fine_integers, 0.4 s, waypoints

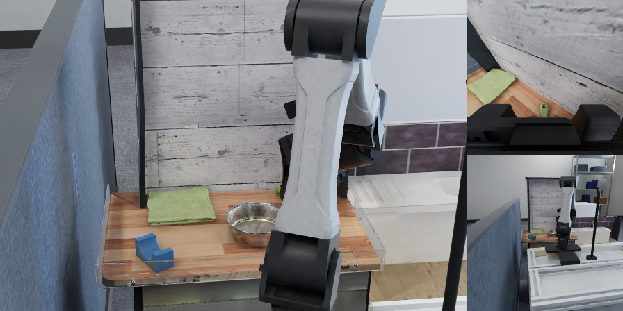R 394 -71 19, 71 49 -50, 56 -83 0, 41. Camera -683 144 582, 91 -9 -41, -10 -99 0
39428,-7108,1880,-23799,-7347,-13732,4128

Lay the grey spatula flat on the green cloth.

39434,-6939,1333,-24004,-7213,-13723,4139
